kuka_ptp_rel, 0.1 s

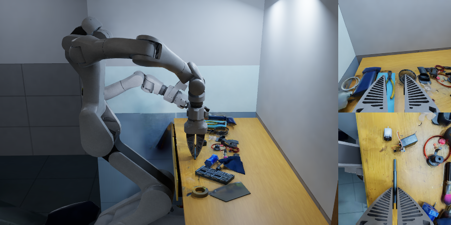R joints 20 -33 -126 -101 53 -47 38, 481 -121 16, 0 6 -100, 100 2 0, 8. L joints 113 -1 -2 -146 4 52 -8, 523 221 101, 91 -6 -42, -6 -100 0, 49. Camera 539 -1766 817, -10 93 -34, 99 11 0

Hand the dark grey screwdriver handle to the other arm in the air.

R: PTP_REL {A1 -0.04, A2 -0.27, A3 0.04, A4 -0.07, A5 0.09, A6 0.06, A7 -0.19}
R: GRIP(0.0)
L: GRIP(50.4)
